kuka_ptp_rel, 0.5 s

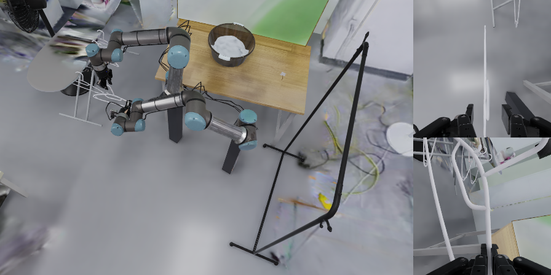R joints -150 -36 60 -104 -157 204, -301 441 129, 83 41 -39, 44 -4 90, 8. L joints 208 -97 109 -97 -87 -161, -324 581 232, 0 -10 -100, 99 17 -2, 44. Camera -1050 -474 1805, 43 18 -89, 52 -85 8

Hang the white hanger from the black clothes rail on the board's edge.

R: GRIP(0.0)
L: PTP_REL {A1 -0.03, A2 -0.02, A3 0.07, A4 -0.11, A5 0.03, A6 -0.10}
L: GRIP(0.0)
